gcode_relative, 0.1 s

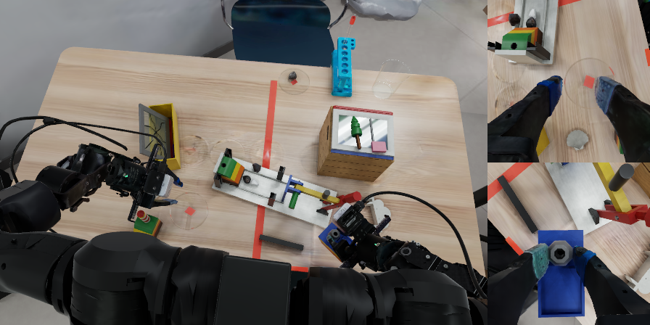R 161 -152 116, 36 44 -82, 77 -64 -1, 22. L 207 200 131, 4 -67 -74, -97 16 -20, 31. Camera -6 22 863, 38 5 -92, 13 -99 0

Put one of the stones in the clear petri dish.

T1 G91 G1 X0.0 Y0.0 Z0.0 A0.0 B0.0 C0.0 S0.0
T2 G91 G1 X3.8 Y-10.3 Z-6.3 A2.2 B-0.3 C2.2 S32.2
